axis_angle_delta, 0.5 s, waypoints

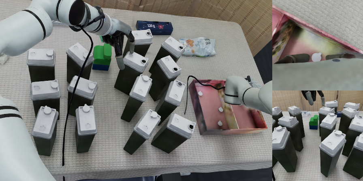R 453 -527 17, 30 14 -94, 44 -90 1, 31, tips -13 96 120, -29 121 145, -31 81 89, -41 86 70, -56 84 59. L 459 5 232, -54 -43 -72, 82 -46 -34, 94, tips -11 71 140, -2 152 148, 13 80 96, 28 85 79, 41 88 64. Camera -5 199 853, 47 -28 -83, -14 -96 25

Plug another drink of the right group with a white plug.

right position: 0.0 0.1 -0.5; rotation: 0.99 -0.08 -0.09 0.3; gripper: 1.0; thumb: 0.2 0.3 -0.5; index: 0.0 -0.7 -0.3; little: 0.0 0.0 0.0
left position: 0.0 0.1 -0.7; rotation: 0.25 -0.10 0.96 0.2; gripper: 9.4; index: 0.0 0.0 0.0; little: 0.0 0.0 0.0
